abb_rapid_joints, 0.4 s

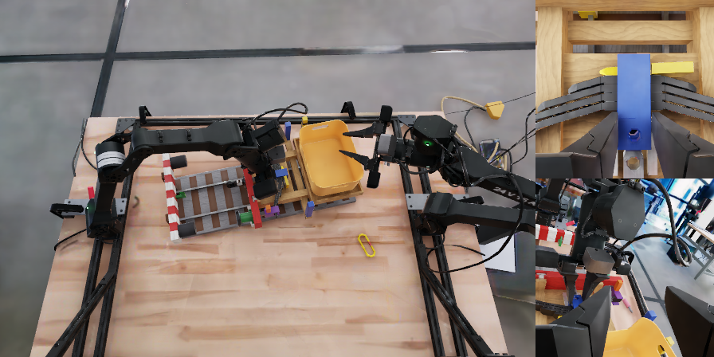R joints -30 39 35 -7 -12 -27, 115 -187 291, 29 94 -18, 89 -20 41, 35. L joints 15 119 97 -47 2 4, 126 -9 109, 7 -38 -92, -98 -20 1, 22. Camera -315 -10 1017, 43 1 -90, -1 -100 -1
T_ROB_R: MoveAbsJ [-29.8,39.3,35.3,-7.5,-11.7,-26.7], vmax, fine, tool0;
T_ROB_R: g_MoveTo 34.9;
T_ROB_L: MoveAbsJ [15.3,119.4,97.5,-46.8,1.8,4.2], vmax, fine, tool0;
T_ROB_L: g_MoveTo 21.6;

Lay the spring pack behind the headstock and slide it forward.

T_ROB_R: g_MoveTo 35.9;
T_ROB_L: MoveAbsJ [15.4,117.9,95.1,-46.1,2.0,4.4], vmax, fine, tool0;
T_ROB_L: g_MoveTo 0.0;
